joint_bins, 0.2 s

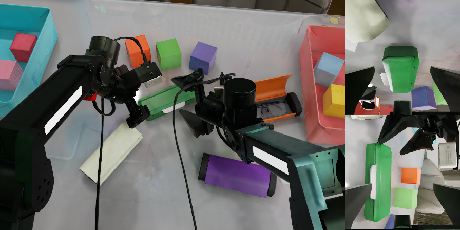R joints 18 144 91 26 -33 81, 558 23 93, 54 75 -38, 34 22 91, 97. L joints -5 151 124 -44 22 49, 558 121 53, 25 -43 -87, 86 51 0, 87. Camera 137 2 762, 48 4 -87, 8 -100 0

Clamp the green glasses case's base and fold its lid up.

128 129 128 129 127 128 254 127 134 127 136 128 127 228
